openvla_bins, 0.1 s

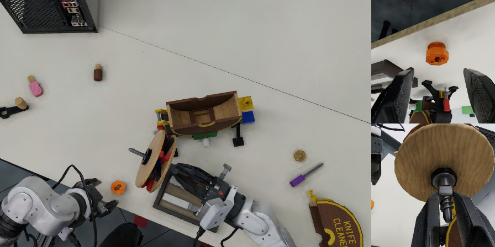R -10 91 785, -85 -52 4, 47 -80 -38, 12. L -169 147 883, 36 -7 93, -68 -70 21, 51. Camera 942, 0 -30 -95

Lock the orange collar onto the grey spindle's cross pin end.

128 128 128 128 128 128 0 128 128 127 130 127 129 163
